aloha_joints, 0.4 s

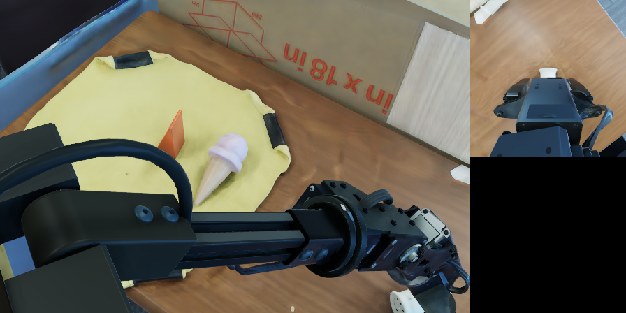R joints -27 4 33 -5 27 14, 293 -163 39, 34 -24 -91, -59 -81 -1, 55. Camera 13 -152 549, 47 35 -81, 59 -81 0
[-0.471, 0.067, 0.570, -0.096, 0.474, 0.237, 0.99]

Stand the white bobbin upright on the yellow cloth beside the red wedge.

[-0.473, 0.116, 0.580, -0.113, 0.418, 0.261, 1.00]
